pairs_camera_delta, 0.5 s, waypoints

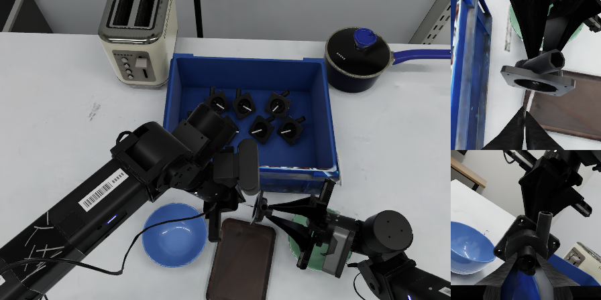R 86 111 635, -96 -27 2, 26 -95 -19, 17. L 22 88 626, 50 39 77, -3 90 -43, 2. Camera 776, 0 -44 -90

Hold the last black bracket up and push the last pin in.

R: position x=+0 y=+1 z=+2 rotation rx=+0.0 ry=+0.4 rz=+0.0 grip=-17 | L: position x=-2 y=+2 z=+1 rotation rx=-0.3 ry=-0.7 rz=+0.1 grip=-2
